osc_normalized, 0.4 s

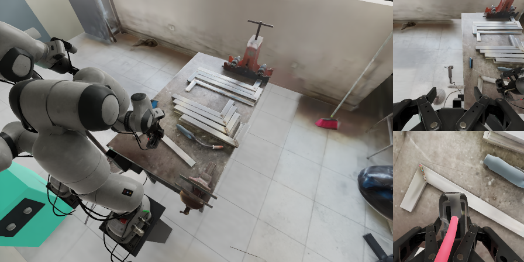R 369 -58 69, 1 -1 -100, 26 -96 1, 64. L 351 266 411, 50 -1 -86, 0 -100 0, 89. Camera 1 -559 971, 49 28 -83, 49 -87 0

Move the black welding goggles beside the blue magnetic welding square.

[0.267, 0.104, 0.059, -0.004, 0.001, 0.074, 0.23, 0.000, 0.000, 0.000, 0.000, 0.000, 0.000, -1.00]
